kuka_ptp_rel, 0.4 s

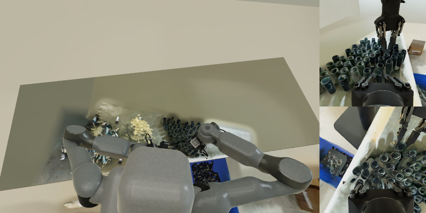R joints 62 20 -113 129 0 -11 -67, 299 -257 56, 1 0 -100, 71 71 0, 29. L joints 7 -51 74 -124 -59 21 -30, 286 -140 43, 35 -77 -54, -91 -41 0, 22. Camera 31 -38 1190, 42 3 -91, 10 -99 2

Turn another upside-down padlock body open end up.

R: PTP_REL {A1 -0.64, A2 0.16, A3 -0.30, A4 -0.19, A5 -0.41, A6 -0.07, A7 0.68}
R: GRIP(29.0)
L: PTP_REL {A1 -0.41, A2 -0.40, A3 0.71, A4 0.61, A5 -0.14, A6 -0.71, A7 -0.05}
L: GRIP(0.0)
